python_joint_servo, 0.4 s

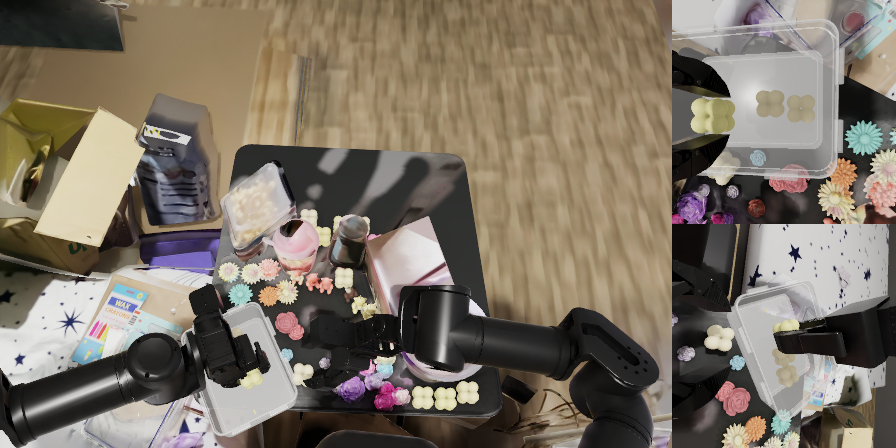R joints -76 -34 81 -122 -61 54 21, 318 104 104, -10 66 -75, 99 13 -2, 63. L joints 72 101 61 -142 170 0 73, 297 219 89, 4 -10 -99, 46 -88 10, 44. Camera 59 42 1137, 49 2 -87, 5 -100 1
right.servo_j([-1.318, -0.589, 1.411, -2.124, -1.068, 0.940, 0.371])
right.gripper.move(0.063)
left.servo_j([1.250, 1.765, 1.065, -2.470, 2.966, -0.001, 1.280])
left.gripper.move(0.044)

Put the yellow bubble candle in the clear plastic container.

right.servo_j([-1.334, -0.511, 1.387, -2.110, -1.157, 1.114, 0.259])
right.gripper.move(0.064)
left.servo_j([1.278, 1.843, 1.035, -2.459, 2.942, -0.089, 1.334])
left.gripper.move(0.028)
